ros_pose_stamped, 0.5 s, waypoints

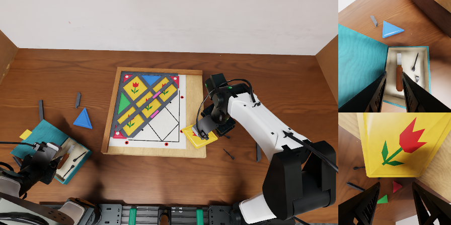R 315 -183 92, 7 -6 -100, 81 59 2, 64. L 188 401 68, 66 -9 -75, -41 -88 -25, 29. Camera 48 -1 751, 43 -1 -90, 1 -100 2
right_pose: {position: {x: 0.3150, y: -0.1829, z: 0.0924}, orientation: {x: 0.454, y: 0.890, z: -0.011, w: 0.044}}
right_gripper: {position: 0.0637}
left_pose: {position: {x: 0.1880, y: 0.4012, z: 0.0683}, orientation: {x: -0.902, y: 0.243, z: -0.353, w: 0.045}}
left_gripper: {position: 0.0294}

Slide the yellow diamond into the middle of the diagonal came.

right_pose: {position: {x: 0.3152, y: -0.1826, z: 0.0922}, orientation: {x: 0.454, y: 0.890, z: -0.010, w: 0.044}}
right_gripper: {position: 0.0645}
left_pose: {position: {x: 0.1871, y: 0.4015, z: 0.0702}, orientation: {x: -0.903, y: 0.245, z: -0.349, w: 0.051}}
left_gripper: {position: 0.0285}
